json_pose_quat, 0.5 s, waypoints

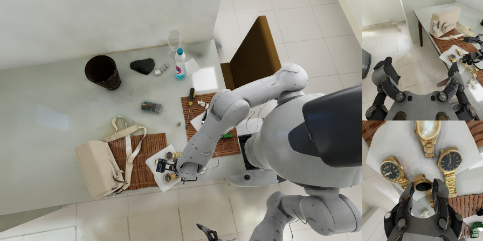R 498 39 32, 27 -1 -96, -30 -95 -8, 45. L 456 339 248, 93 -26 -27, -27 -96 -1, 121. Camera 459 14 1021, -2 -24 -97, -99 13 -1
{"right": {"position": [0.498, 0.039, 0.032], "rotation": [0.018, -0.978, 0.154, -0.137], "gripper": 0.045}, "left": {"position": [0.456, 0.339, 0.248], "rotation": [0.077, 0.790, -0.114, 0.598], "gripper": 0.121}}

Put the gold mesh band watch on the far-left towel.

{"right": {"position": [0.499, 0.040, 0.022], "rotation": [0.020, -0.978, 0.156, -0.134], "gripper": 0.027}}
